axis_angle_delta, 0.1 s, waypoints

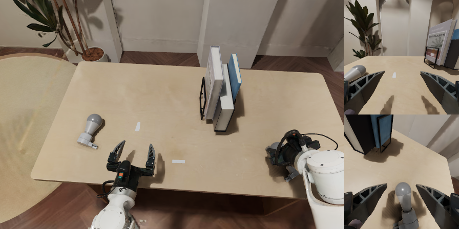R 567 -278 100, 68 9 -73, 43 -86 29, 75. L 480 196 91, 99 2 -10, 2 -100 2, 84. Camera 175 23 770, 55 10 -83, 17 -99 0

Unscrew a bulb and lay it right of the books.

right position: 0.0 -2.1 -0.5; rotation: -0.19 0.87 0.45 11.6; gripper: 7.4
left gripper: 8.4
